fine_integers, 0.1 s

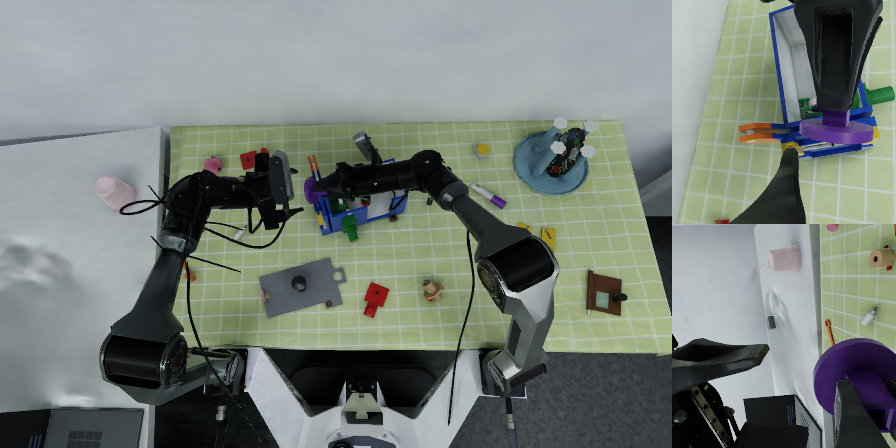R 356 70 202, 1 93 -37, -7 -37 -93, 18. L 332 128 242, 31 -58 -76, -95 -13 -29, 70. Camera -4 -1 999, 33 5 -94, 0 -100 -6
35626,7033,20195,-19462,743,298,1775,33153,12770,24213,19833,-19188,9812,6970

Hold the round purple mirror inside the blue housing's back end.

35628,7035,20200,-19460,744,298,420,33572,12324,23696,19777,-19229,9823,7040
